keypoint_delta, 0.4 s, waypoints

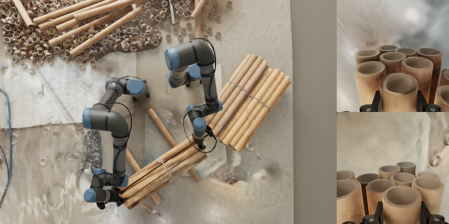R 228 1437 -216, 13 82 -55, 47 -54 -70, 46. L -295 1431 -564, 47 82 -33, -46 55 70, 46. Camera 1624, 1 100 2, 100 -1 0

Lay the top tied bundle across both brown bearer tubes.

R497509496520477471483520527 L497510497517480472481524528
